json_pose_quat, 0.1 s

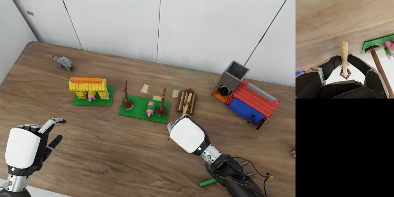R 471 -93 32, 72 6 -69, 13 97 22, 8, tips -6 141 175, -4 169 169, -12 129 110, -34 125 105, -51 127 109. L 329 257 158, 66 -37 -66, 65 -17 74, 44, tips 55 123 171, 51 189 164, 41 132 105, 62 129 97, 78 128 96. Camera 169 -42 764, 46 10 -88, 22 -98 0
{"right": {"position": [0.471, -0.093, 0.032], "rotation": [0.385, 0.101, 0.914, 0.076], "gripper": 0.008, "thumb": [-0.006, 0.141, 0.175], "index": [-0.004, 0.169, 0.169], "middle": [-0.012, 0.129, 0.110], "ring": [-0.034, 0.125, 0.105], "little": [-0.051, 0.127, 0.109]}, "left": {"position": [0.329, 0.257, 0.158], "rotation": [0.373, 0.745, 0.524, 0.179], "gripper": 0.044, "thumb": [0.055, 0.123, 0.171], "index": [0.051, 0.189, 0.164], "middle": [0.041, 0.132, 0.105], "ring": [0.062, 0.129, 0.097], "little": [0.078, 0.128, 0.096]}}

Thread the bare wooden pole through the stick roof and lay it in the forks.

{"right": {"position": [0.470, -0.095, 0.036], "rotation": [0.374, 0.096, 0.917, 0.096], "gripper": 0.000, "index": [-0.004, 0.170, 0.169]}, "left": {"gripper": 0.050, "thumb": [0.055, 0.124, 0.171], "index": [0.051, 0.188, 0.164]}}
